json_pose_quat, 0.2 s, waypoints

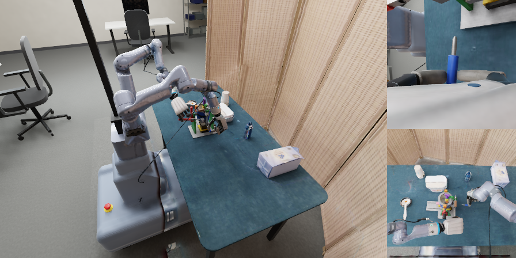R 430 -134 125, -66 29 -69, 72 1 -69, 12, tips -6 111 103, -24 127 132, -28 82 82, -48 88 81, -64 89 70. L 284 -32 177, 25 0 -97, -1 -100 0, 13, tips -17 110 100, -2 124 133, 8 89 66, 27 85 67, 45 85 61. Camera 66 -923 873, 24 73 -65, 95 -32 -1
{"right": {"position": [0.430, -0.134, 0.125], "rotation": [0.359, -0.683, -0.615, 0.163], "gripper": 0.012, "thumb": [-0.006, 0.111, 0.103], "index": [-0.024, 0.127, 0.132], "middle": [-0.028, 0.082, 0.082], "ring": [-0.048, 0.088, 0.081], "little": [-0.064, 0.089, 0.070]}, "left": {"position": [0.284, -0.032, 0.177], "rotation": [0.001, -0.992, 0.007, -0.125], "gripper": 0.013, "thumb": [-0.017, 0.110, 0.100], "index": [-0.002, 0.124, 0.133], "middle": [0.008, 0.089, 0.066], "ring": [0.027, 0.085, 0.067], "little": [0.045, 0.085, 0.061]}}

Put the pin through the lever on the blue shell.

{"right": {"position": [0.430, -0.126, 0.127], "rotation": [0.357, -0.688, -0.611, 0.160], "gripper": 0.000, "thumb": [-0.006, 0.111, 0.104], "index": [-0.024, 0.128, 0.132]}, "left": {"rotation": [-0.002, -0.993, 0.006, -0.119], "gripper": 0.000, "thumb": [-0.017, 0.109, 0.101]}}
